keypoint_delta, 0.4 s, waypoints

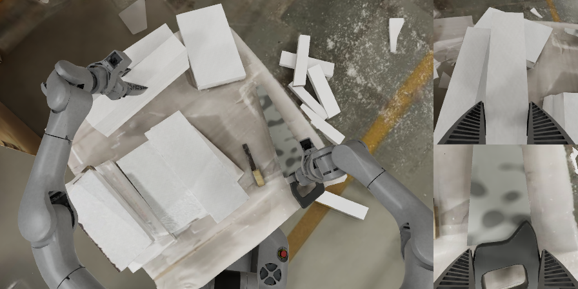R 297 1394 124, 1 100 -1, 93 0 36, 104. L -250 1223 402, 32 90 30, 68 0 -74, 68. Camera 1442, 0 99 16, 100 0 0

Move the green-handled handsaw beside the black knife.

R461506487540500512456501497 L500437501472499531528499471
